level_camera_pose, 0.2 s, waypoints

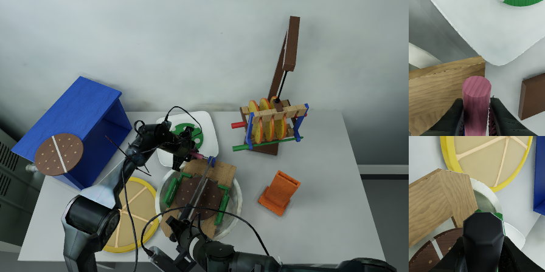R -83 741 159, -48 74 48, -60 -67 44, 20. L -53 812 415, 43 89 17, 34 -33 88, 15. Camera 944, -2 86 51, 100 2 0
R479685290452574548440433544020 L487703354543589517534467588015

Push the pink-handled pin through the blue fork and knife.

R479687290452573548441433544000 L487703354543589517534467588000
